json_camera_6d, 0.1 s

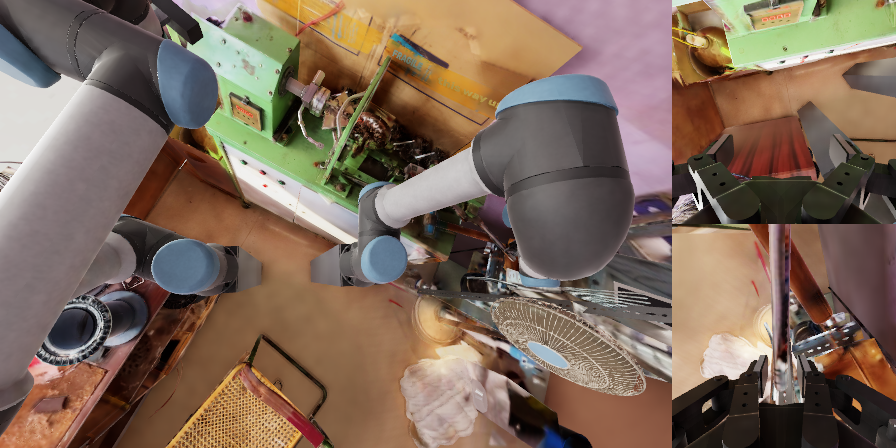R 608 81 868, 2 42 91, 70 -65 28, 27. L -323 -253 518, -19 18 96, 77 63 3, 85. Camera 828, 20 -20 -96
{"right": {"position": [0.608, 0.081, 0.868], "rotation": [-0.711, -0.633, 0.306, 0.703, -0.653, 0.283], "gripper": 0.027}, "left": {"position": [-0.323, -0.253, 0.518], "rotation": [0.605, -0.752, 0.262, 0.774, 0.633, 0.031], "gripper": 0.085}}

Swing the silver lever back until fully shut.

{"right": {"position": [0.603, 0.094, 0.891], "rotation": [-0.700, -0.644, 0.311, 0.714, -0.640, 0.282], "gripper": 0.025}, "left": {"position": [-0.323, -0.253, 0.518], "rotation": [0.605, -0.752, 0.262, 0.774, 0.633, 0.031], "gripper": 0.085}}
